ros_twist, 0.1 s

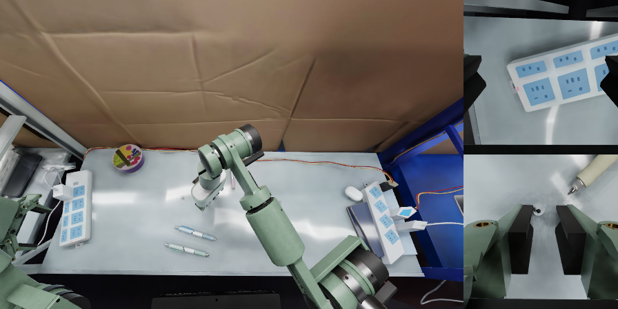R 505 13 20, 7 8 -99, 74 -68 0, 17. L 414 452 87, 1 0 -100, 100 1 1, 75. Camera 332 -40 654, 47 -3 -88, -2 -100 2

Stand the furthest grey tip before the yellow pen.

right_twist: {linear: {x: 0.006, y: -0.003, z: 0.004}, angular: {x: 0.01, y: -0.02, z: -0.01}}
right_gripper: {position: 0.022}
left_twist: {linear: {x: 0.000, y: 0.000, z: 0.000}, angular: {x: 0.00, y: 0.00, z: 0.00}}
left_gripper: {position: 0.075}
